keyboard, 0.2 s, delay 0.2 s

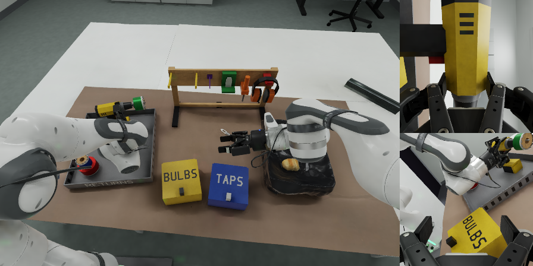R 63 623 396, -97 24 3, 16 53 83, 87. L -388 709 659, -34 1 94, 0 -100 1, 55. Camera 866, -1 81 58, 100 1 0

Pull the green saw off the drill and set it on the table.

R> d20 r19 w23 k6 e5 j4 L> d14 r40 s5 e1 x41
